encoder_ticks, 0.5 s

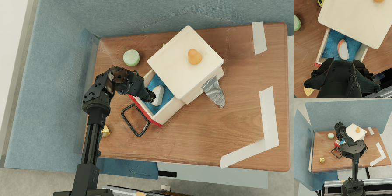R joints 12 10 9 -13 66 37, 331 44 120, 7 -12 -99, -35 -93 8, 38. Camera 163 -243 784, 22 38 -90, 14 -92 -35
2188,2163,2155,1905,2797,2474,38

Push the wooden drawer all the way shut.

2316,2105,2251,1734,2817,2863,38
